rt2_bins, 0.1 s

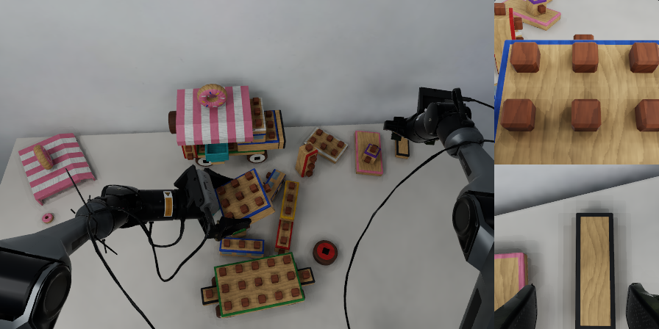R 548 -402 73, 49 -11 -87, -24 -97 -1, 52. L 351 19 135, 18 -90 -39, -96 -25 13, 95. Camera 14 15 800, 54 -3 -84, -5 -100 0

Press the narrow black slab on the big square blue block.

0 129 126 125 127 128 126 124 128 128 128 128 128 128 115
